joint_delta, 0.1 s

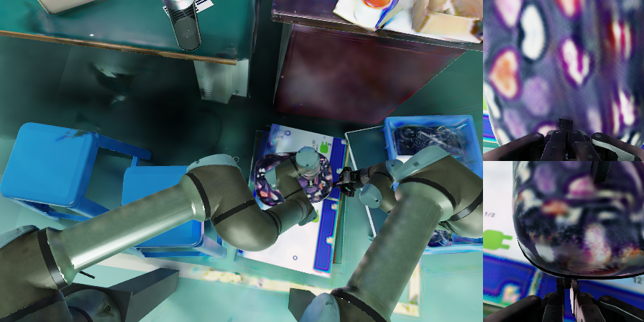R joints 56 14 69 -156 -73 46, 515 -390 187, -7 40 -91, 99 16 -1, 10. L joints 35 21 36 -160 -97 26, 528 -264 240, 4 -25 -97, 99 15 0, 1. Camera 230 1 1530, 24 3 -97, 14 -99 1

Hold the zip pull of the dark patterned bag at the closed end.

R498498505498500497490 L500500500500500500499
